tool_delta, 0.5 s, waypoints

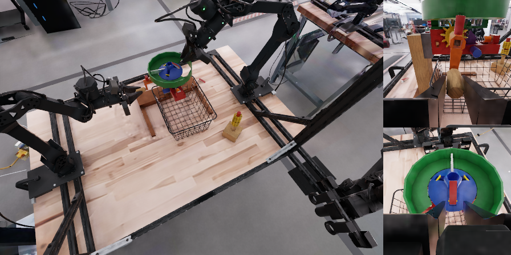R -26 468 574, -67 72 -18, -28 -2 96, 20. L -220 594 520, 90 9 42, 42 3 -91, 19. Camera 774, 1 87 50, 100 -1 0

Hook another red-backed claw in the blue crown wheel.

R500500500500500500499 L503489499500500500481
